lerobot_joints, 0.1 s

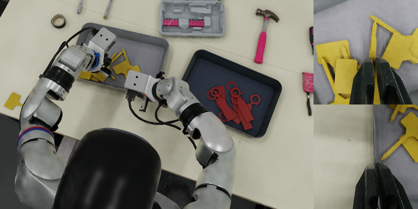R joints -69 -12 74 42 28 18 40, 305 85 37, 5 64 -77, 99 5 11, 3. L joints -50 37 -27 34 -34 58 -19, 372 196 35, 45 -17 -88, -33 -95 1, 5. Camera 15 -63 925, 29 9 -95, 30 -95 0
{"right_j1.pos": -68.6, "right_j2.pos": -12.3, "right_j3.pos": 73.8, "right_j4.pos": 42.1, "right_j5.pos": 27.9, "right_j6.pos": 17.8, "right_j7.pos": 40.0, "right_grip.pos": 3, "left_j1.pos": -50.3, "left_j2.pos": 37.1, "left_j3.pos": -27.4, "left_j4.pos": 34.3, "left_j5.pos": -34.1, "left_j6.pos": 58.3, "left_j7.pos": -19.0, "left_grip.pos": 6}

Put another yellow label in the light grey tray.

{"right_j1.pos": -68.6, "right_j2.pos": -12.3, "right_j3.pos": 73.8, "right_j4.pos": 42.1, "right_j5.pos": 27.9, "right_j6.pos": 17.8, "right_j7.pos": 40.0, "right_grip.pos": 0, "left_j1.pos": -50.3, "left_j2.pos": 35.2, "left_j3.pos": -28.0, "left_j4.pos": 34.7, "left_j5.pos": -33.4, "left_j6.pos": 57.2, "left_j7.pos": -17.9, "left_grip.pos": 0}
